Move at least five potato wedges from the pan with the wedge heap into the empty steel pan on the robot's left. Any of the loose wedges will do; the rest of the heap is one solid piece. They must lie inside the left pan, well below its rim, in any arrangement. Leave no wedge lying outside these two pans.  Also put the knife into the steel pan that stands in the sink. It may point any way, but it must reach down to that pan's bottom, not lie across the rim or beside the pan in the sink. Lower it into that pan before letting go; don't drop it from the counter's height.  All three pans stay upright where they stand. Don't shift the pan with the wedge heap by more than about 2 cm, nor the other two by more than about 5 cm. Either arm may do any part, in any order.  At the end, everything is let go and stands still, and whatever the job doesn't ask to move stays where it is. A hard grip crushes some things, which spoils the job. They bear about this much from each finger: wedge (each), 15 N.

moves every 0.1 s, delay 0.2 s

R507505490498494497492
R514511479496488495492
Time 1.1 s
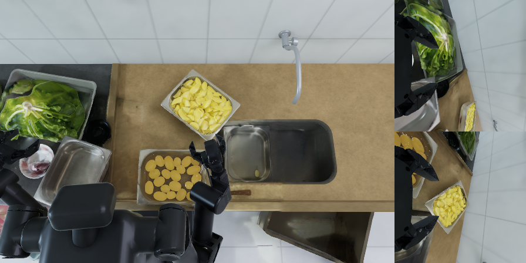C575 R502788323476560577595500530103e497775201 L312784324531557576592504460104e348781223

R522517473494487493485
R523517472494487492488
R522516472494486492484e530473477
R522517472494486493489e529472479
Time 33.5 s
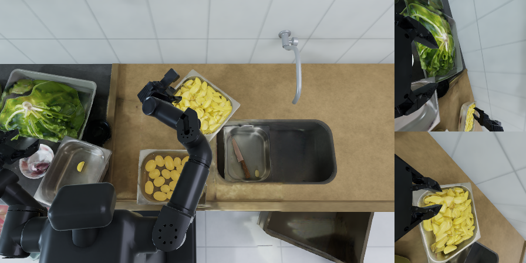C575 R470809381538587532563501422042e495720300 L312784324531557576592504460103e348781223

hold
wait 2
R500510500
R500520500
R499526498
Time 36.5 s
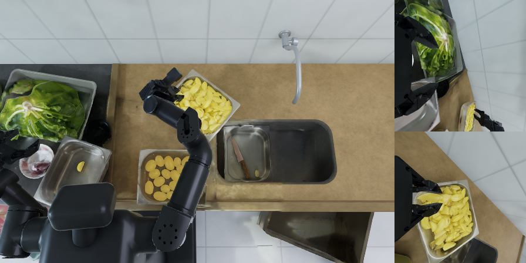C575 R474808381540587530559500419031e495719300 L312784324531557576592504460103e348781223

R500498501
R500498501
R500498501
hold
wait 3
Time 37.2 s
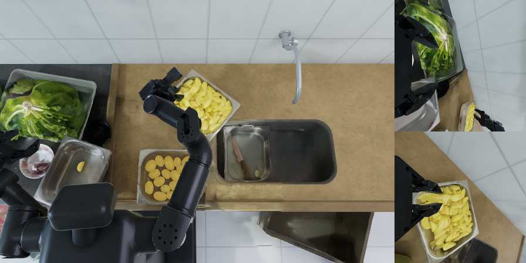C575 R474807382540587530559501419031e496719300 L312784324531557576592504460104e348781223

R489498490501494501500
R478497481501488502500
R473497476501485502500
R474496476502484502500
R474497476502484502500
R474497476502485502500
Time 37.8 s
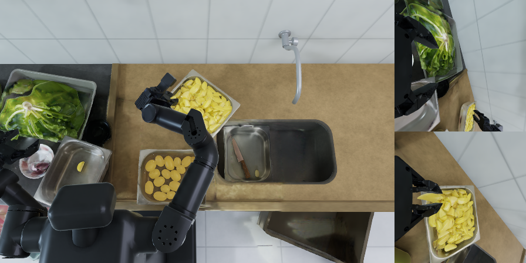C575 R465806374532587538572504430031e502717298 L312784324531557576592504460104e348781223

R474497475502485503500
R474497475502485503500e509490497
R474497475501485502500e507491498
R474496476502485501500
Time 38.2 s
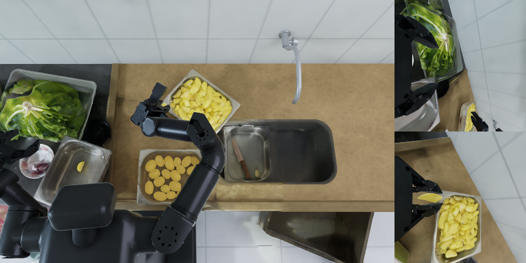C575 R455804366521587545584508446031e507715297 L312784324531557576592504460104e348781223

R474497476502485502500
R474499474501485502500
R474498475501485502500
R473498474501484502500
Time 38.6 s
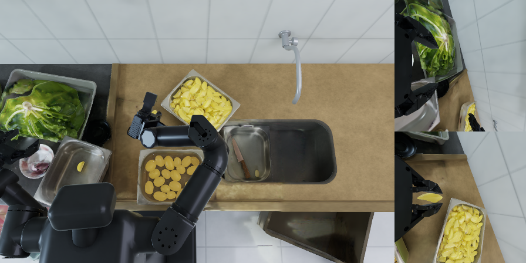C575 R443803355506586551594512468031e510712296 L312784324531557576592504460104e348781223

R473498475502484502500
R474498475502485502500
R474499474501485502500
R473499474501484503500
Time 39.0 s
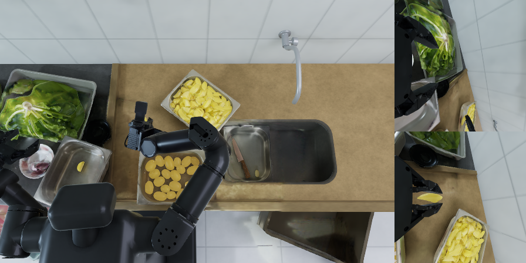C575 R431801345492584553598516490031e511710295 L312784324531557576592504460104e348781223

R473499474502484503500
R474499474502485502500
R473500474501485502500
R471499474501484502500
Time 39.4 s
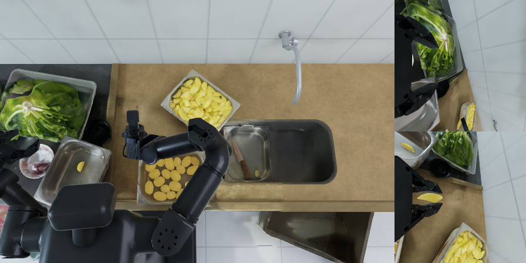C575 R422800337478582553598519510031e512710295 L312784324531557576592504460104e348781223

R472499474502484502500
R472499474502484502500
R473501473501485502500
R472500474502485502500
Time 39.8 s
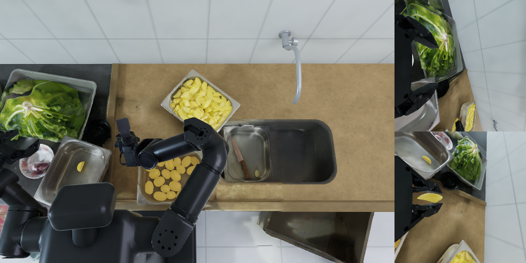C575 R409800326463580548591522535031e508709296 L312784324531557576592504460104e348781223

R472500473502484502500
R472501473501484502500
R473501474501485502500
R473500476502485502500
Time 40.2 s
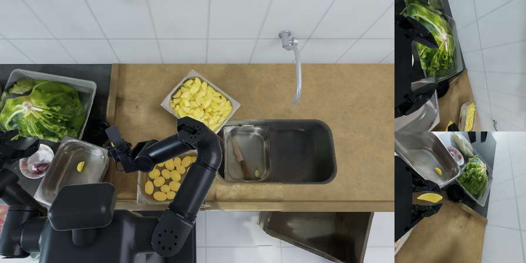C575 R397799315450577540581524554031e504708298 L312784324531557576592504460104e348781223

R473500475502484502500
R473501475502485502500
R473501476502485502500
R472501475502484502500
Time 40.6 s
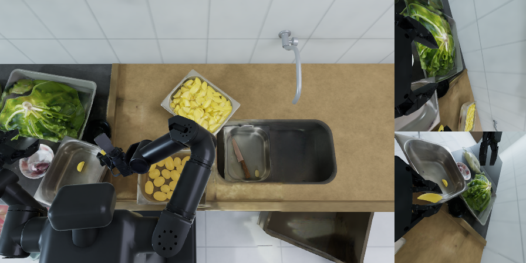C575 R386799305440574530566524571031e497708300 L312784324531557576592504460104e348781223

R472501476502485502500
R472500475502485502500e483509503
R472500475502485502500e484512502
R471501474501485503500
